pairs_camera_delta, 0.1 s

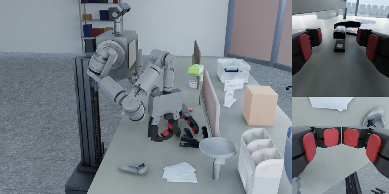R 83 234 1509, -7 90 43, -87 16 -47, 1. L 264 221 1819, 26 53 -81, -96 13 -23, 106. Base. Head -7 49. Camera 868, 0 -94 -34

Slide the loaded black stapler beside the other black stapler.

R: position x=+0 y=+0 z=+0 grip=-1 | L: position x=-8 y=-21 z=+18 rotation rx=-0.1 ry=+0.0 rz=+0.2 grip=-1 | base forward=+0 left=+0 turn_left=+0.0 | head pan=+0.0 tilt=-0.1
